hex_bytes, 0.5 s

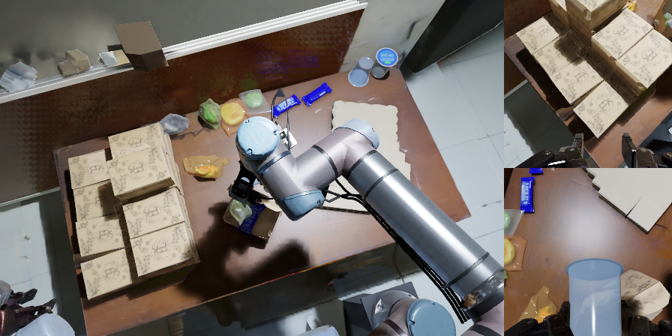R 13 905 269, 1 100 9, 53 7 -84, 54. L -453 842 -36, 13 96 27, 91 0 -42, 45. Camera 1146, 0 95 30, 100 0 0

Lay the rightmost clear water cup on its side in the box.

597A936686B99E72ACA768008008008008008007C3
